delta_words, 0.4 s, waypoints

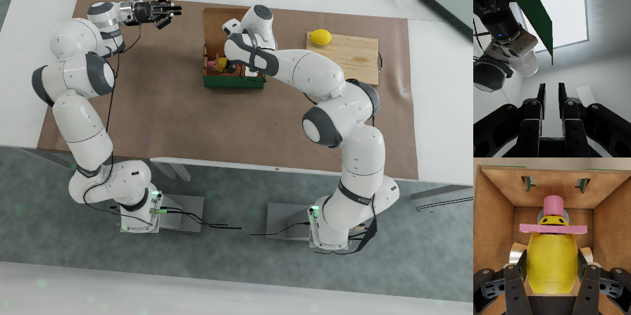R -39 1118 716, -39 92 0, -1 -1 100, 59. L -216 939 838, 98 -17 -6, 3 -22 98, 18. Camera 1182, 1 97 26, 100 -1 0

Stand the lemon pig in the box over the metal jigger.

R left 1 down 4 away 1 tipaway 0 open 13 L right 0 tipaway 0 open 1
